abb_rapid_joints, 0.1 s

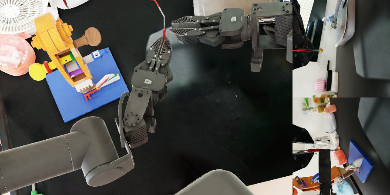R joints 18 -55 -17 -124 110 -41 -25, 419 -195 189, 53 76 -38, -66 65 38, 19. L joints -75 25 -113 -117 -99 14 -51, 415 -163 155, 67 -65 -35, 65 75 -16, 6. Camera 190 1 928, 16 -8 -98, -46 -89 0
T_ROB_R: MoveAbsJ [18.0,-55.0,-17.4,-124.3,110.4,-41.3,-24.6], vmax, fine, tool0;
T_ROB_R: g_MoveTo 19.1;
T_ROB_L: MoveAbsJ [-75.3,25.1,-113.1,-116.5,-99.1,13.6,-50.6], vmax, fine, tool0;
T_ROB_L: g_MoveTo 5.5;

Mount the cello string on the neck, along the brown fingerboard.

T_ROB_R: MoveAbsJ [15.9,-55.2,-15.3,-123.8,110.4,-41.4,-23.9], vmax, fine, tool0;
T_ROB_R: g_MoveTo 18.8;
T_ROB_L: g_MoveTo 0.0;
